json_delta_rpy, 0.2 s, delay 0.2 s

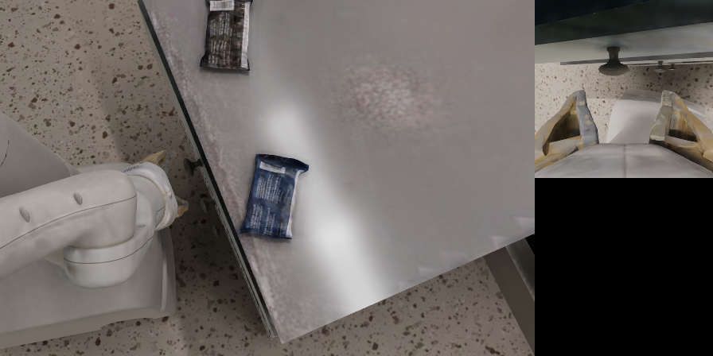R 230 -29 -167, 22 44 -87, 17 -89 -41, 73. Camera 329 -299 625, 6 30 -95, 98 -19 0

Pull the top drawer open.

{"arm": {"position": {"x": 7.8, "y": 3.9, "z": -3.1}, "grip": 0.47}}
